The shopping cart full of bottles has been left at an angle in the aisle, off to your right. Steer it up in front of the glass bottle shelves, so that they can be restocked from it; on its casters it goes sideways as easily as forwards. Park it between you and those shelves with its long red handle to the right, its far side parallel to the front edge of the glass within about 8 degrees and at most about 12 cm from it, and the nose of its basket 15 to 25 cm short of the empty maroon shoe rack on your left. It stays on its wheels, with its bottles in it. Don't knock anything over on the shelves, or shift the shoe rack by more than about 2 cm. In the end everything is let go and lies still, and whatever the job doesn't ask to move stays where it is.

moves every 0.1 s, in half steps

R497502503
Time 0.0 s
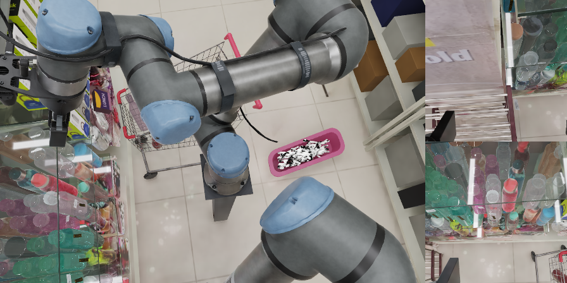C570 R411651311452587492485501599088 L431650162452588493489502599087

R492508510502500498500
R481516522506500499500
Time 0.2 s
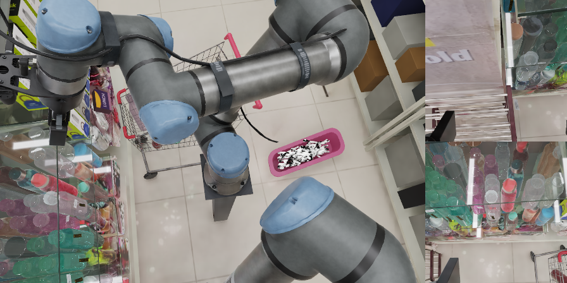C570 R410651313453588492485500599088 L431650162452588493489502599087

R470526536509500498500
R460536555511500496500
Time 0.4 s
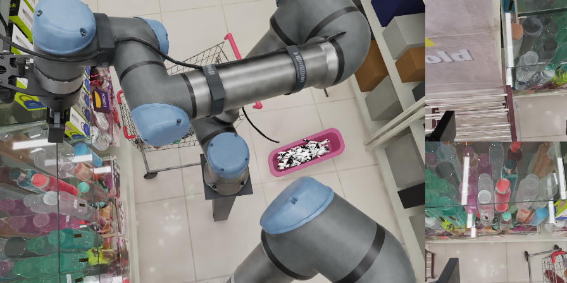C570 R407654316453588495485498599088 L431650162452588493489502599087

R454548572514500493500
R452558590516500491500
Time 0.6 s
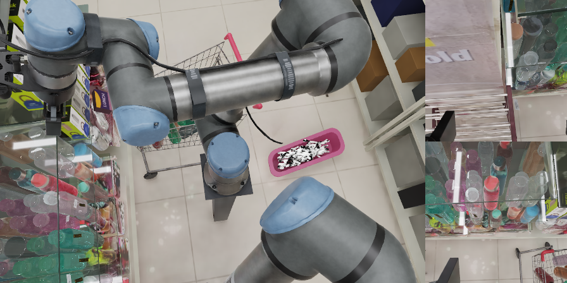C570 R403658323455589499485493599088 L431650162452588493489502599087

R452568608518500492500
R456580628517500489500
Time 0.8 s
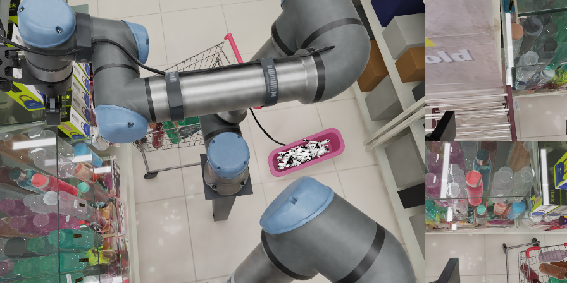C570 R399664333457590504484488598088 L431650162452588493489502599087

R464592648517500487500
R478602667518500483500
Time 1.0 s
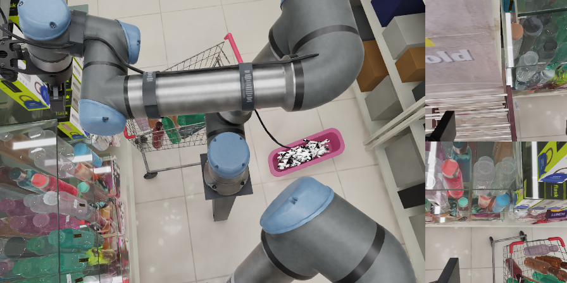C570 R396673347461592509484484597088 L431650162452588493489502599087

R495610683516498483500
R517620698514498481500
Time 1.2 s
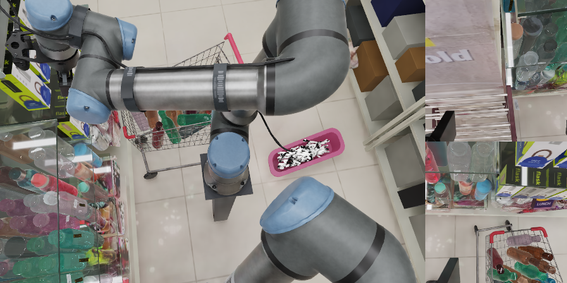C570 R396683364467593514482479596088 L431650162452588493489502599087

R541630707510498480500
R571640712511498478500
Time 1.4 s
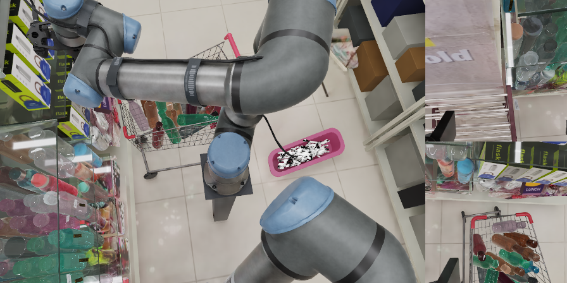C570 R400695383473595517480477595088 L431650162452588493489502599087

R602646712507498479500
R630652704505496478500
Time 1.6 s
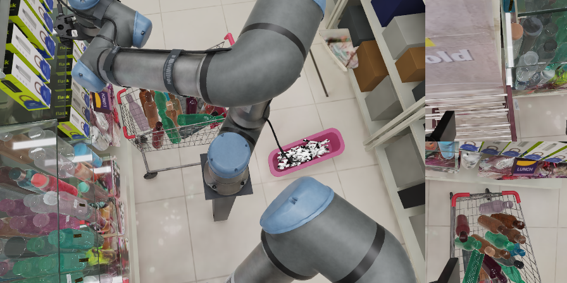C570 R409708403479596519478476595088 L431650162452588493489502599087

R659656692500496480500
R684658673498496479500
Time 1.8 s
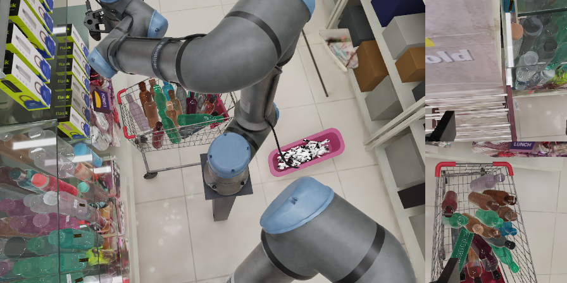C570 R424722420485597519475478594088 L431650162452588493489502599087

R707658651496496481500
R721656625494496482500
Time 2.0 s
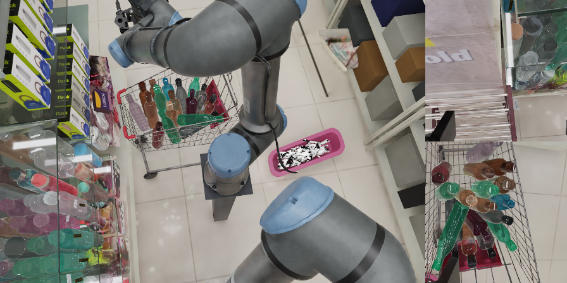C570 R443737434491598518473480594088 L431650162452588493489502599087

R731654595491496486500
R735650567488496487500
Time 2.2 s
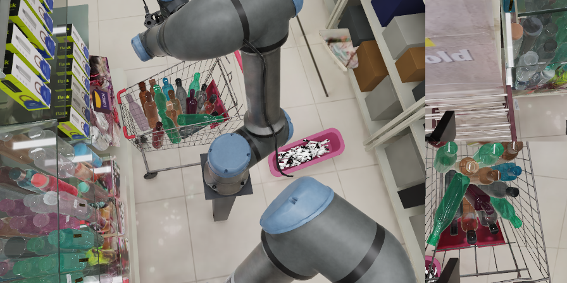C570 R465751442495599515471485594088 L431650162452588493489502599087

R735644538488496489500
R727636512490496492500
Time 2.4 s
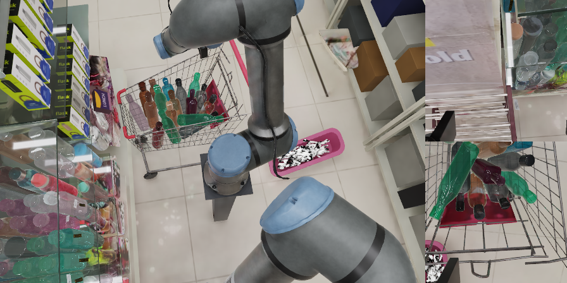C570 R486763445498599511469489594088 L431650162452588493489502599087

R715626489489496494500
R697616471491496496500
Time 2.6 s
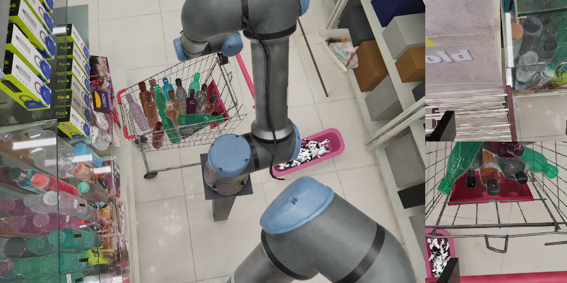C570 R505775444500600508468493594088 L431650162452588493489502599087

R679606459490496498500
R655594447492498500500
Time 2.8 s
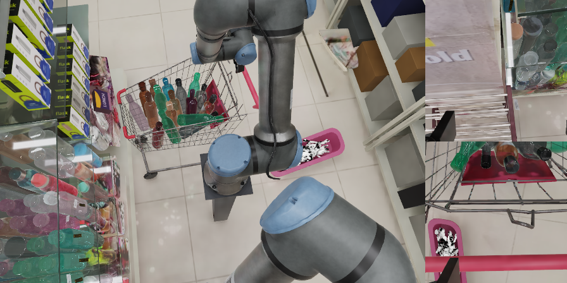C570 R521784440501600505467495594088 L431650162452588493489502599087

R633580445492498500500
R608566445494498501500
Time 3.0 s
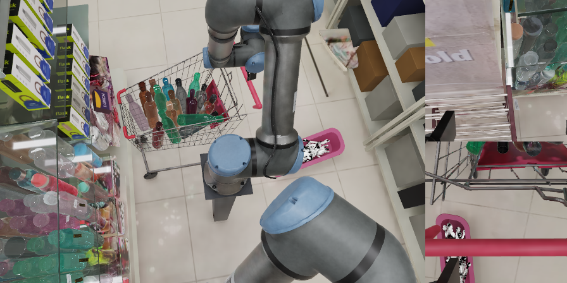C570 R533791435500600503466498594088 L431650162452588493489502599087

R585554455494498501500
R559540464
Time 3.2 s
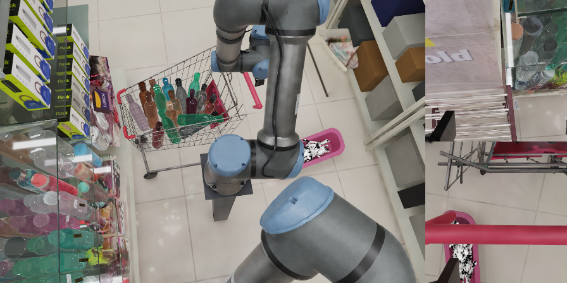C570 R541796431500600501466499594088 L431650162452588493489502599087

R535524479
R514510491
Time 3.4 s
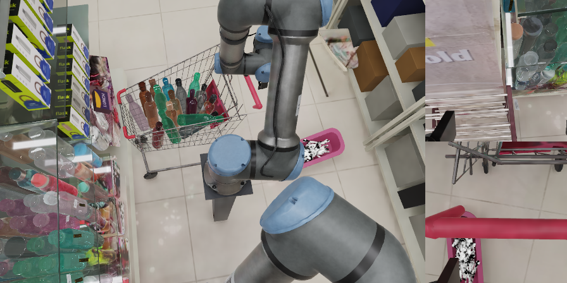C570 R543797429500600501466500594088 L431650162452588493489502599087

R505504497
hold
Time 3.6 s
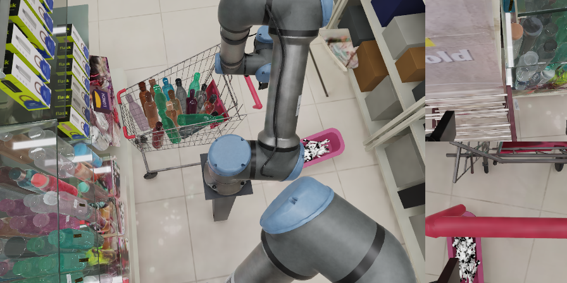C570 R544798429500600500466500594088 L431650162452588493489502599087

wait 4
R492508498
R483518494500502502500
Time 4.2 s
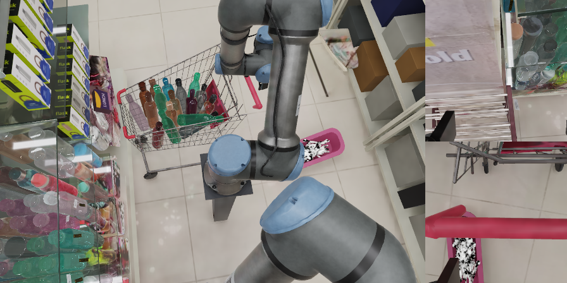C570 R543798429500600501466499594088 L431650162452588493489502599087

R481520494
R481520494
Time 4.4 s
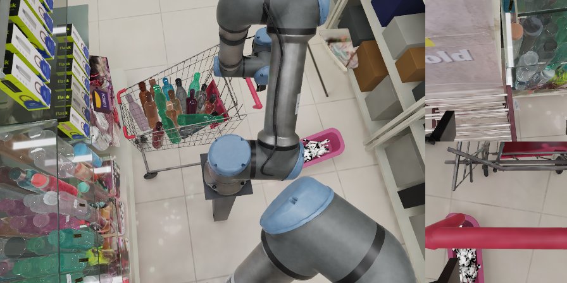C570 R541800428499600500466499594088 L431650162452588493489502599087

R481520494500502500500
R483518494
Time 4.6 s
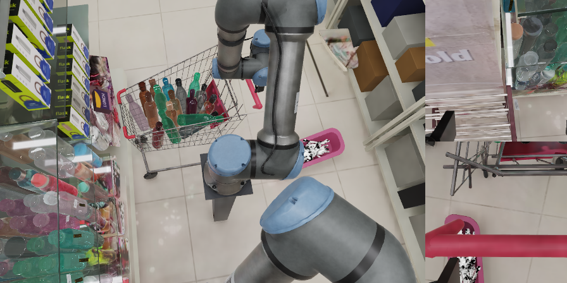C570 R540802428499600500467499594088 L431650162452588493489502599087

R483518494
R481520494498502500500
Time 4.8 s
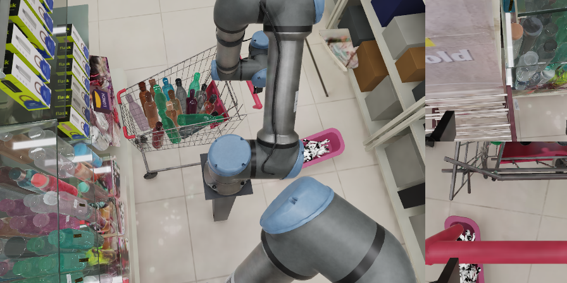C570 R538804427499600500467499594088 L431650162452588493489502599087

R483520492
R483520494500504500500
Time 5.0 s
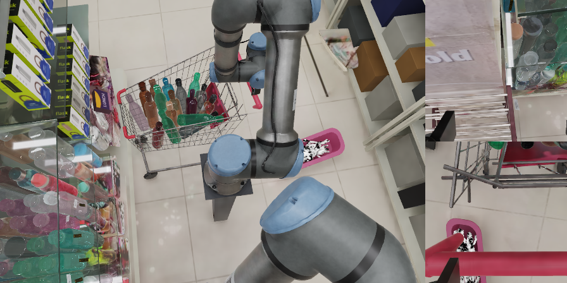C570 R537806427499600500468500595088 L431650162452588493489502599087

R483520494
R481520494
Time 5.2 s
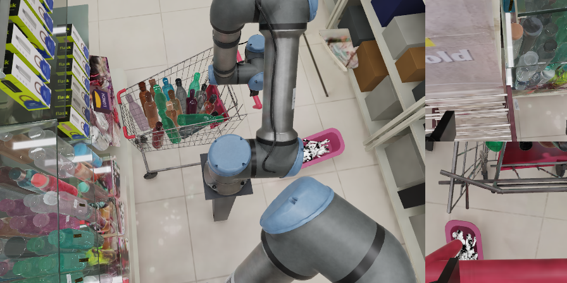C570 R535808426499600500469500595088 L431650162452588493489502599087

R489522496
R492526498
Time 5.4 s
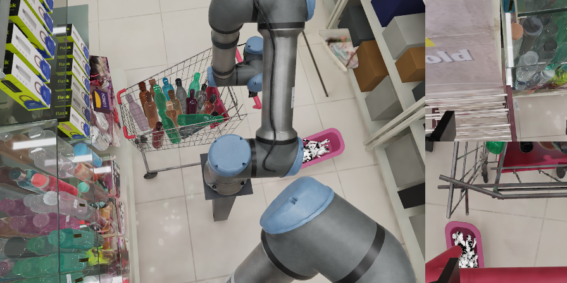C570 R534809426499600500469500595088 L431650162452588493489502599087

R496532499
R498530502
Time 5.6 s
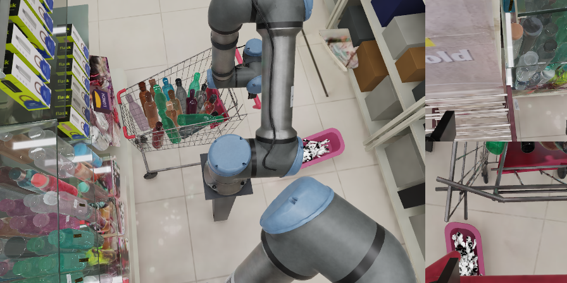C570 R534812425499600500469500595088 L431650162452588493489502599087

R502530502
R503530503
